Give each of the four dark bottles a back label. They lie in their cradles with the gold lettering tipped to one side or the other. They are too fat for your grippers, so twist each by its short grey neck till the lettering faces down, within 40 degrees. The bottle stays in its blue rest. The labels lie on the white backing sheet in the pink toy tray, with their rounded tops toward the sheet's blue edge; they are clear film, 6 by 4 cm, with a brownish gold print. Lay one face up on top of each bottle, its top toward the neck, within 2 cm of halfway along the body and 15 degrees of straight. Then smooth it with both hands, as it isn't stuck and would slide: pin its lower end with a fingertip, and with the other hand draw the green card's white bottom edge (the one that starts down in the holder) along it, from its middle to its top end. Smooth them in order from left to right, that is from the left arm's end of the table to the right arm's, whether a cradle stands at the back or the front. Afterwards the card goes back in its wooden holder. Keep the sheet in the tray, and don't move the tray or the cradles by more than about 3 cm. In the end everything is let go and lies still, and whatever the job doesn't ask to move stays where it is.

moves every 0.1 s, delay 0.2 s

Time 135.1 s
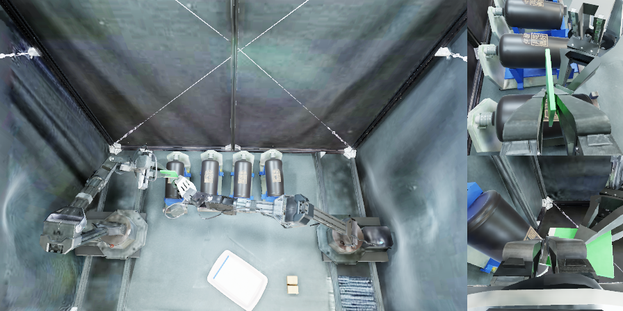C564 R434776359423536552527593476000 L436766360586550501496508400003

R501517505 L500514505
R503517506 L500512504
R503514506 L500509503
R504512505 L500507502
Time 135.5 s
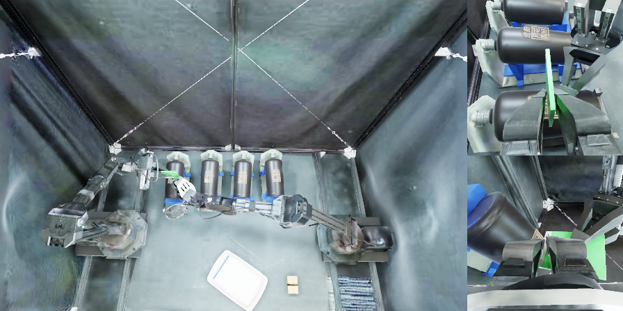C564 R433779360422535552526594476000 L436770361586550501496508400003

R504510505 L499507501
R504508503 L498507501
R504508504 L498507500
R504508504 L498507500
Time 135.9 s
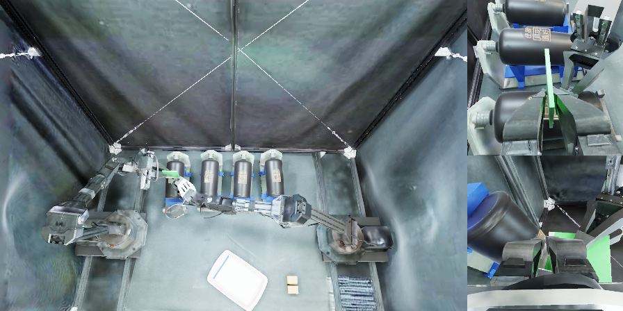C564 R433781360422535552526594476000 L436771362587549501496509400003

R503507504 L498507500
R503507503 L498506500
R503507503 L498507500
R503506503 L498506500
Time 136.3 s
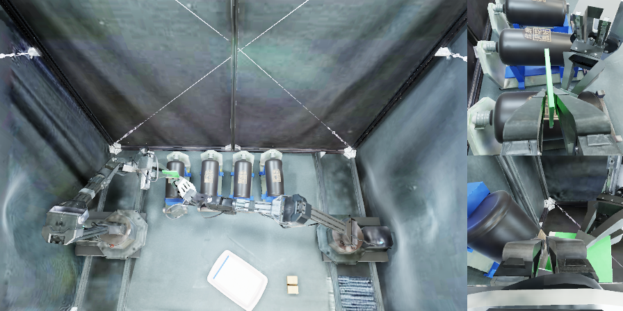C564 R433781360422535552526594477000 L436771362587548501496509400003

R502504503 L498506500
R502505503 L498505501
R502505503 L498504502
R503505503 L498501507
R503505503 L498499512
R502505503 L498497519
R502505503 L498495526502499502497
R502505502 L498494531502498502497
R502505502 L497493533503497502497
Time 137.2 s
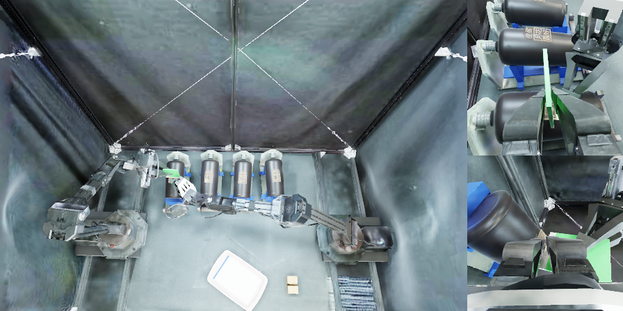C564 R433781360422535552526594477000 L437770364587549498495506400003

R502505502 L497493532503498502497
R502505502 L496493530503498502497
R502506502 L496494525504498502497
R502505501 L495495520504497502497
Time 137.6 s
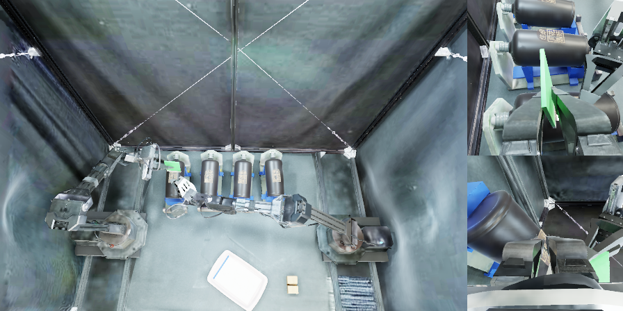C564 R433781361422535552526594477000 L437769371587549497494505400004

R501504499 L495494515504497501497
R500501499 L497491508503499501497
R500497497 L500478504505499500497
R499492495 L502465502507498500497
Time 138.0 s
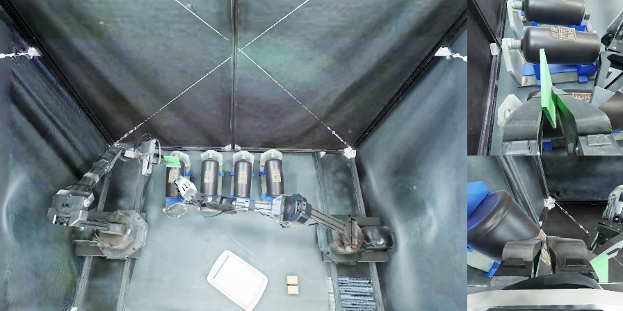C564 R433781361422535552526594477000 L436768376586550500497506400004

R499486495 L516460495510499499497
R498479493 L529464489512501498497
R513469488505501494500 L543474484510503498497
R528457483511501489500 L547484482505503498497
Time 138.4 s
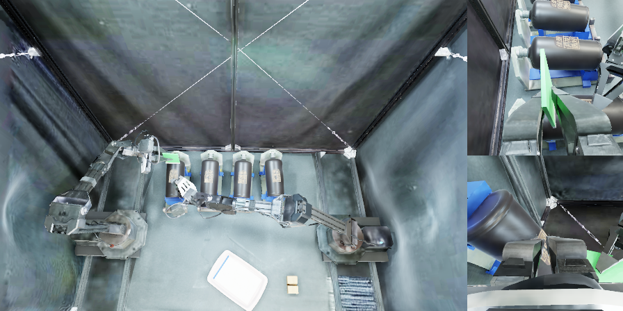C564 R434781361423537552529593476000 L438760376587550505499512401004

R546459482518501480500 L549493481502502498497
R557467483521501474500 L549497482500502497497
R563482488522501468500 L548503482498502498497
R565489493521501466500 L547509482496501500497
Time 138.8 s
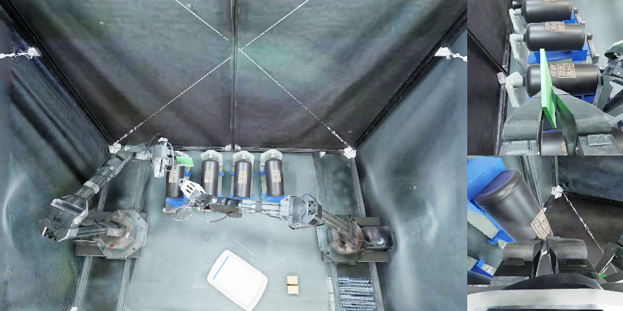C564 R446775358433545560548587488000 L454757369588548505496518402004

R559497501518502468500 L541514485495500501497
R553503505515502471500 L537516487495500502497
R531505509511502480500 L525513494496499502497
R512504510507502488500 L517510497498499502497
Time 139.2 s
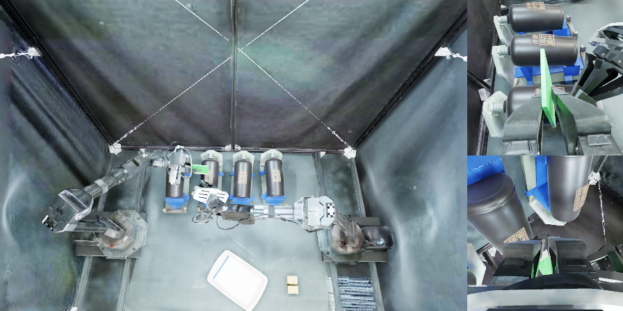C564 R470776358459554573582556505000 L470764362587550501494511401004

R501501505504501494500 L510501500
R496499502502500498500 L507495501
R496496500 L505492501
R495495499 L505491501
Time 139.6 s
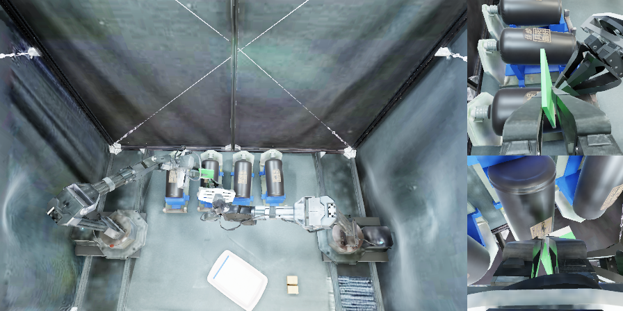C564 R474778360466555576588547505000 L473768361585552500495508400003

R496496500 L505490501
R496496500 L504492500
R496496499 L502495500
R497497500 L500497501
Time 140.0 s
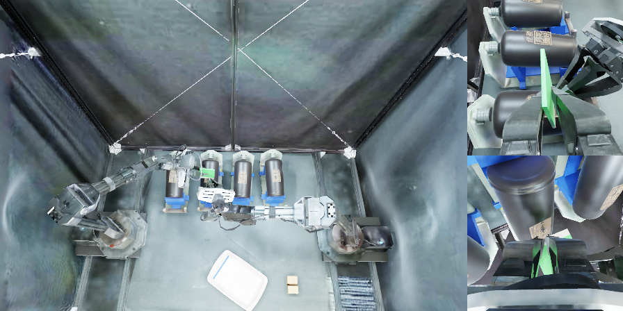C564 R474777360466555577588547505000 L474767362585552500495508400003

R499498499 L500497500
L500498500
hold
hold
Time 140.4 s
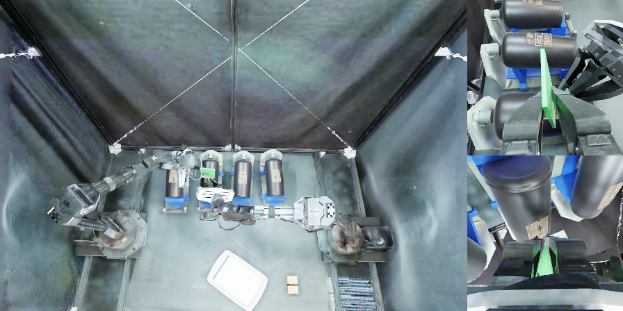C564 R473776360465554577588547506000 L474766362586552500495509401003

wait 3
R500502500 L500503501
R500505501 L500505502
R500512503 L500511504
R501518504 L499518507
R502518504 L499519507
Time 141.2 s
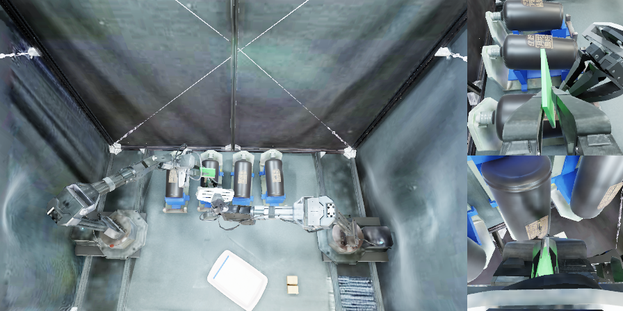C564 R473777360465554577588547507000 L475766362586551501495510401003

R502517504 L497519507
R503513505 L497517505
R503512505 L496515503
R503509504 L496512502
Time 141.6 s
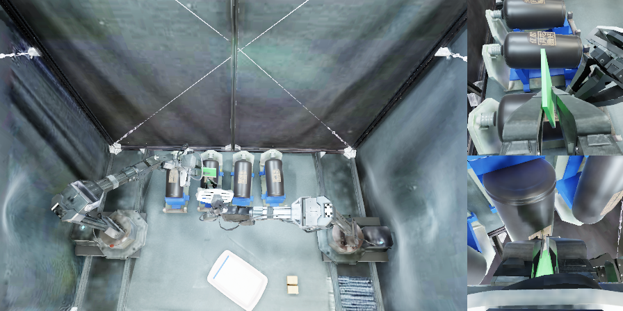C564 R472781361465553577588548507000 L475770364587550501494511401003

R503507503 L495512501
R503507503 L496510501
R503507503 L495509501
R503506503 L495510500
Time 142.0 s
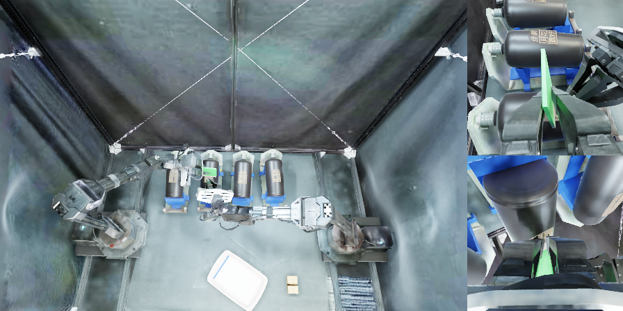C564 R472781361464553577588548508000 L476770364587550501495511401003

R503506503 L495511500
R503506502 L495510500
R503506503 L496509500
R503505503 L497507500
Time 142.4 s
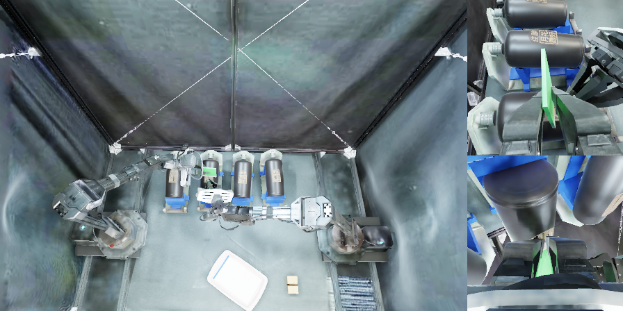C564 R472781361464553577587548508000 L475770364587550501495510401003

R503506503 L497508500
R503506503 L497508500
R503506502 L497507500
R503506503 L497507500
R503506503 L497507500
R503506502 L497506501
R503506503 L497505501
R503506503 L497503506
R503506503 L497501511
R503506503 L497499519
R503506503 L498497527
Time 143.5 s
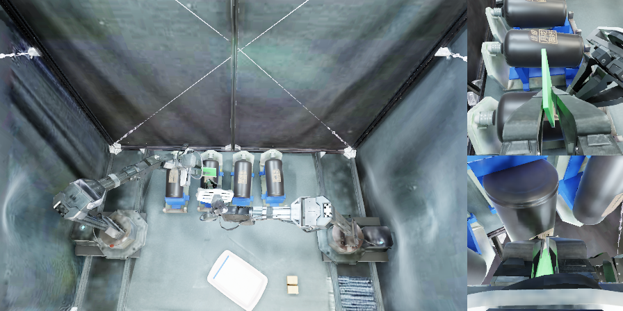C564 R472781361464553577587548508000 L475770365587550499494508401003

R503506502 L498494532
R502505500 L497493536502497500497
R501505498 L495492536502496500497
R501505496 L494492535502496500497
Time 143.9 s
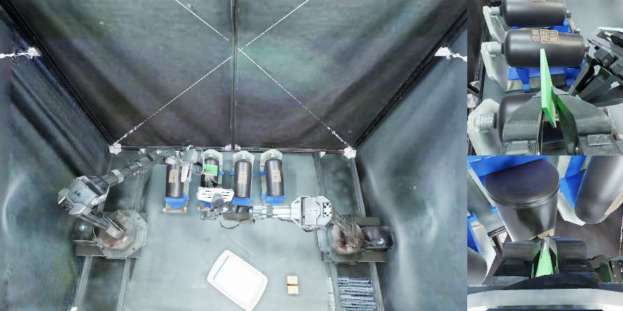C564 R473781363465553577588548507000 L477770368586551495491506401004

R501505496 L493493530503496500497
R501504496 L493494526503495499497
R500502496 L493490522503495499497
R499499496 L492486521503495500497
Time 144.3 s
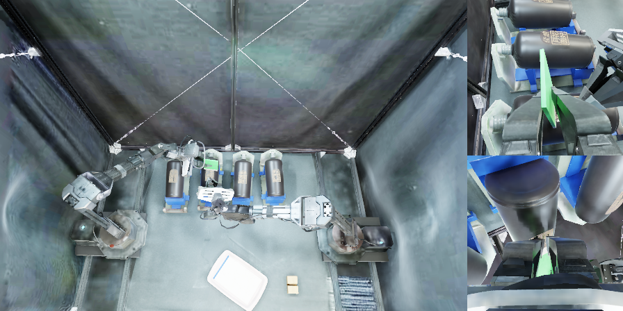C564 R473781363465553578588548507000 L477769372586551494490505401004

R499493494 L497472516505495499497
R499487493 L504457507507497497497
R499480490500499499500 L524455491508500495497
R500471488 L538461481507503495497
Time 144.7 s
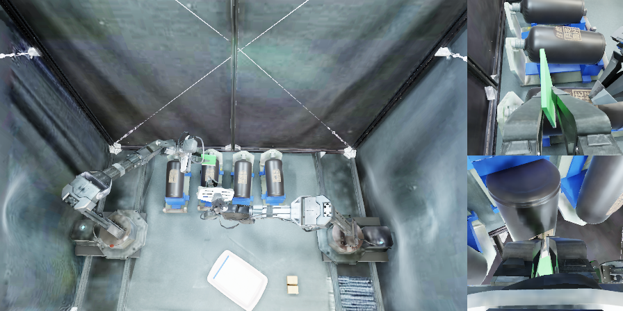C564 R473782363466554577588547507000 L475767378585552500495507400004

R519463483505495492500 L548474474505503496497
R538455480508491484500 L551480474503503496497
R557463482511489474500 L552489475501502497497
R567476487511489468500 L552494477
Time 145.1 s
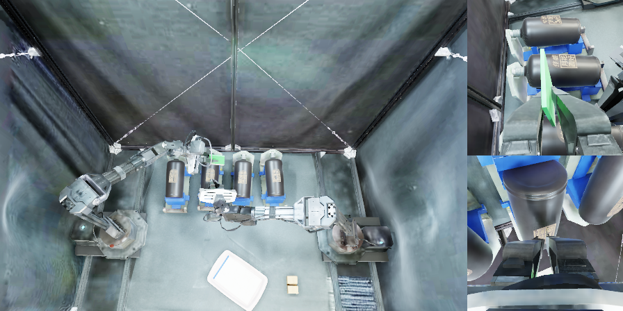C564 R478778359469556577592537510000 L486758372587550501494513401004

R569490495510491465500 L549500478499500499497
R568497500509492465500 L548506479498500500497
R546502506506495474500 L536508486
R525506510504498482500 L525509490499500500497
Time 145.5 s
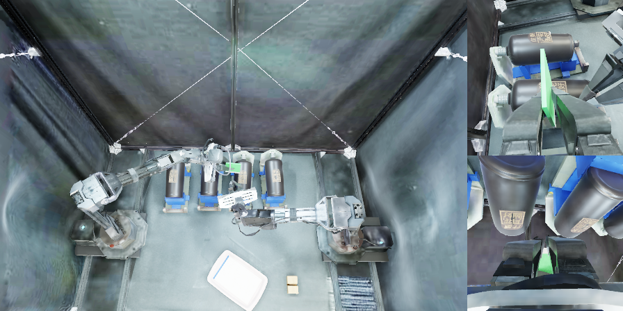C564 R501773356483558580597496524000 L502761364587550499493511401004

R509504510503500490500 L515501496
R504503509502501494500 L510496498
R501501505502500496500 L508491498
R499497503 L507488498
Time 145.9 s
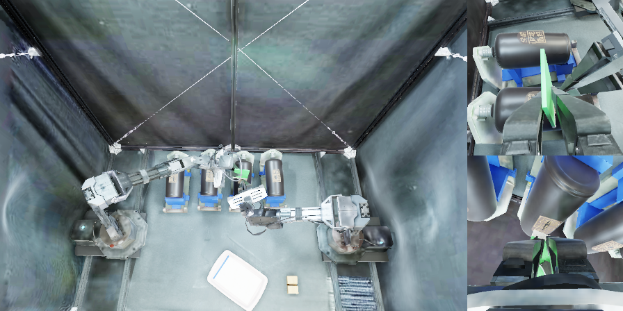C564 R510776358493558581593475526000 L509768361585553499493508401004

R498495501 L506487498
R497496501 L506486498
R498496502 L506487497
R497496501 L506487497
R497495502 L505490498
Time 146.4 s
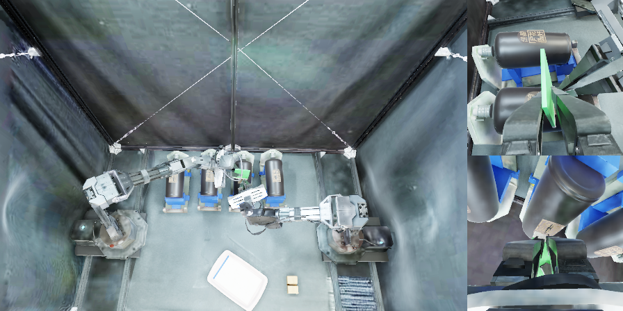C564 R511777358494558581593473526000 L510767361585552499494508401003

R498496501 L502493498
R498498500 L501495499
L500496500
L500496500
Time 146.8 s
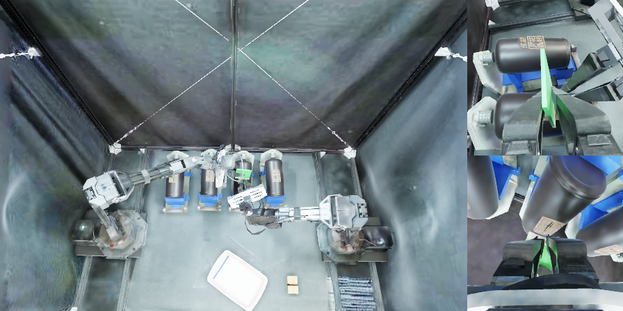C564 R510776359494557582593473526000 L511766360586551499493509401003

L500496500
L500496500
L500497500
hold
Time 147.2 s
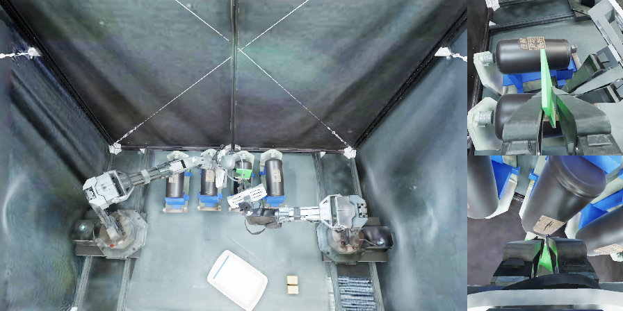C564 R510776359494557582593473526000 L511765360586551499493509401003

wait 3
R500502501 L500504501
R500506501 L500506502500499501497
R500511503 L500512505
R501516504 L500517507
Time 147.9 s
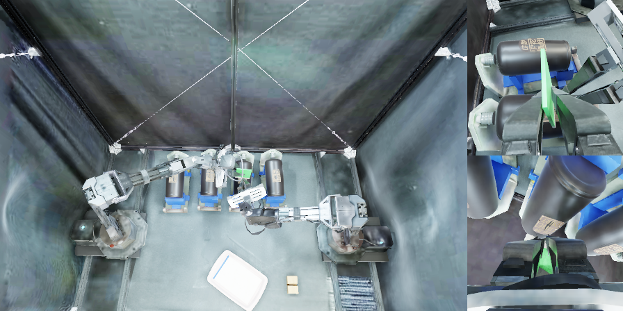C564 R510776359494557582592472526000 L511765360586550499493510401003

R503516505 L499522507
R504515504 L498524507498499502497
R504512503 L497522508497498502497
R504509502 L496521507497498503497
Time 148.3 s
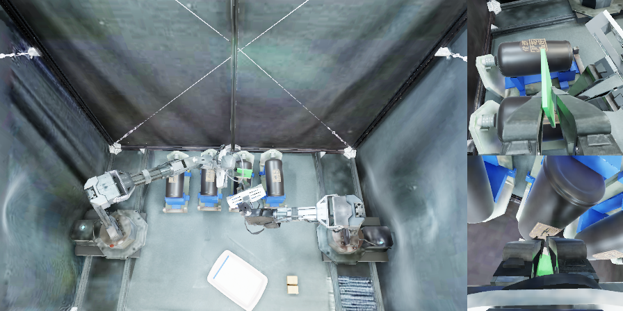C564 R509780360493557582593473526000 L512766361587549499493511401003

R504507502 L496518505498499503497
R505505502 L496517504498499503497
R505505501 L496515503498499503497
R504505501 L496514503498499502497
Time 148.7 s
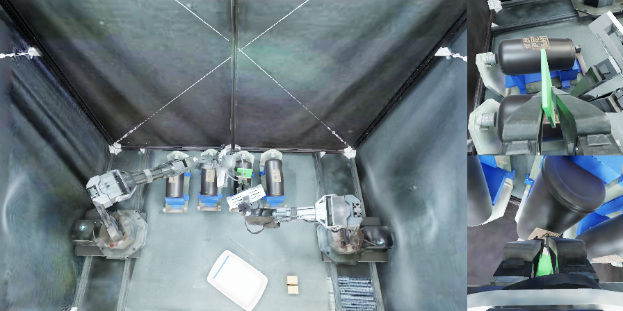C564 R509781360493557582593473526000 L512768362587549499493511401003

R504505501 L496514503
R503503501 L496514504498499502497
R503502501 L496512502499499503497
R502502500 L497508501
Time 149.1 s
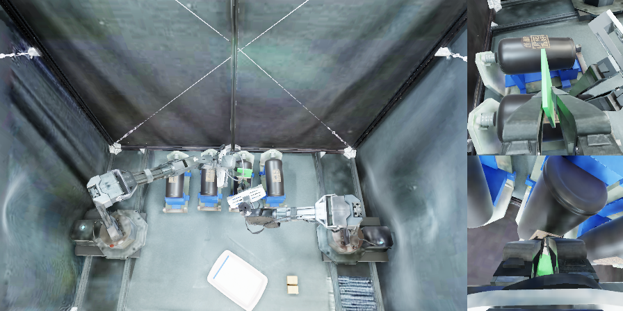C564 R510781360494557582593473526000 L512769362587550499493510401003

R502502500 L499505500
R502501500 L499505500
L499505500
L499503500
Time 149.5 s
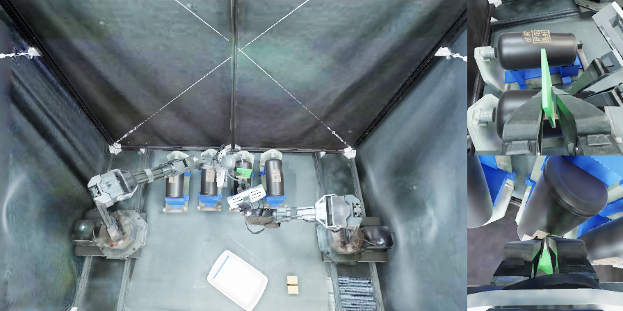C564 R510782360493556582593473526000 L511770363586551500494509401003

L499503499
L499502501
L500501503
L499500509
L500498515
L500496522
L500493529
L499491536
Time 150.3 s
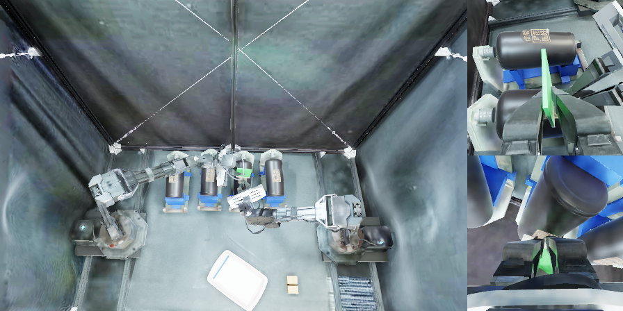C564 R510782360494556582593472526000 L512771363586552498492508401003

L498490540502497499497
L496489539502497498497
L495490536502496499497
R499500499 L494491531502496499497
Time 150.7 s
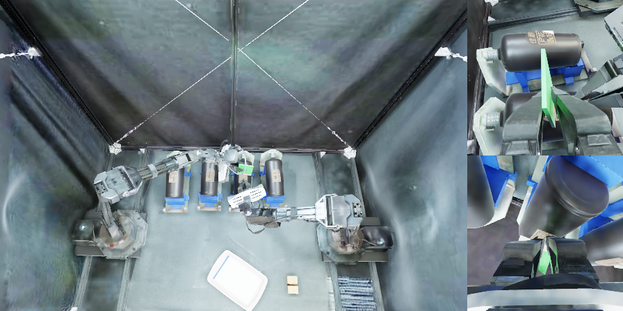C564 R510782361494556582593472526000 L513770368585552495490507401003

R499499499 L494491527503496499497
R498496498 L494485525503496498497
R497494497 L495479522502496498497
R497488496 L502466515503496497497
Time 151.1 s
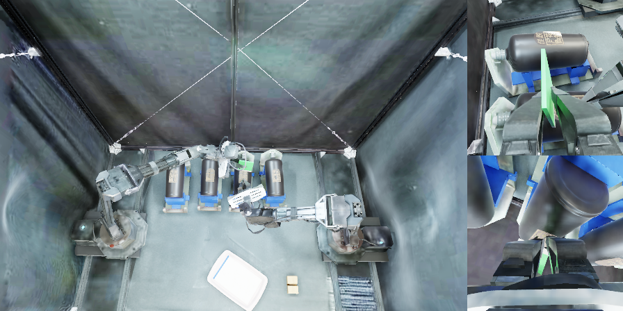C564 R510782361494556582593472526000 L513769371585552495490507401003

R496481494 L514452500504498496497
R498471491500498503500 L531453486505499496497
R499462487501496505500 L543458479505500496497
R522463486501492506500 L550469476505499496497
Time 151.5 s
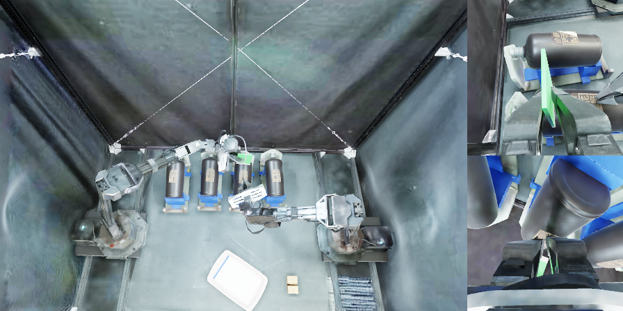C564 R512781360496558581592471525000 L513764377584554501496507400003

R546470485502490504500 L553481477503498497497
R564481491502489503500 L553489479502497497497
R571491496502489503500 L552492479502497496497
R566503504502493501500 L547496482502497496497
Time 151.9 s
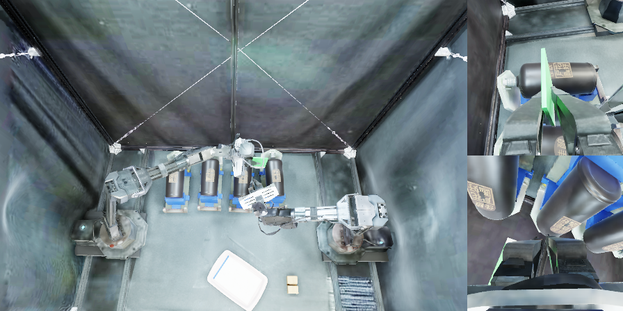C564 R523771356488558581592475531000 L529759369585553504499509400003

R559512511501497500500 L543500485502497496497
R533514514501500497500 L531502490501498497497
R511514514501501496500 L520500495501498497497
R498508509501501497500 L512491498501499497497
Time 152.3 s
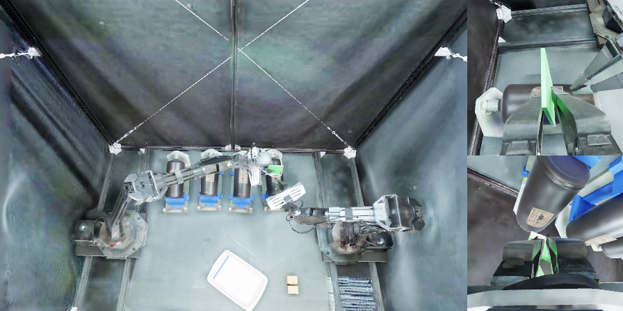C564 R547774358483558580590476537000 L545766363584553508504509400003

R496503504 L508485498502500496497
R495500501 L506481498502500496497
R495499501 L505479498502500496497
R495499500 L505480497502501496497
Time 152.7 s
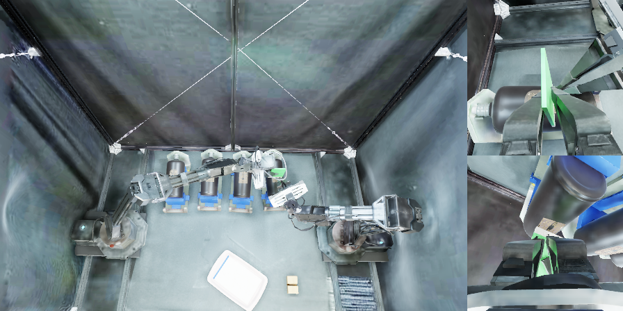C564 R548776360485558580590474535000 L546769363584554509505509400003

R495498501 L505480496501501496497
R495498501 L504482497501501496497
R495497500 L502487498
R498498500 L501490499
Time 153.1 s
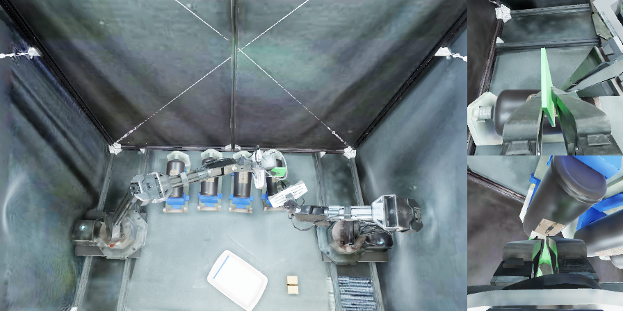C564 R548776360485558580590473536000 L547767363584553509505509401003

R498498500 L500491500
L500492500
L500493500
L500496500
